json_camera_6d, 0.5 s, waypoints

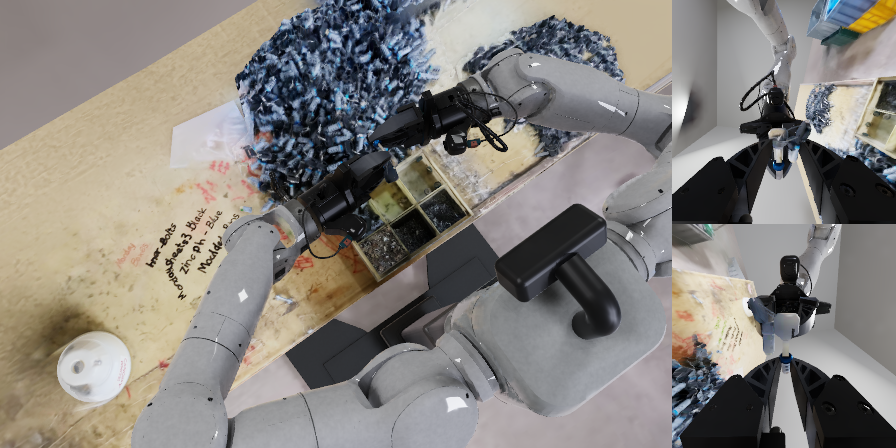R 70 -150 930, -93 37 -4, -10 -35 -93, 10. L 82 -102 918, 79 -56 26, 1 44 90, 39. Camera 1176, -1 -22 -98
{"right": {"position": [0.070, -0.150, 0.930], "rotation": [0.359, 0.860, -0.363, -0.103, -0.350, -0.931], "gripper": 0.010}, "left": {"position": [0.082, -0.102, 0.918], "rotation": [0.615, 0.706, -0.351, 0.013, 0.436, 0.900], "gripper": 0.039}}

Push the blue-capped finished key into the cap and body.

{"right": {"position": [0.070, -0.150, 0.930], "rotation": [0.359, 0.859, -0.365, -0.102, -0.353, -0.930], "gripper": 0.000}, "left": {"position": [0.078, -0.109, 0.921], "rotation": [0.622, 0.706, -0.338, -0.001, 0.433, 0.901], "gripper": 0.000}}
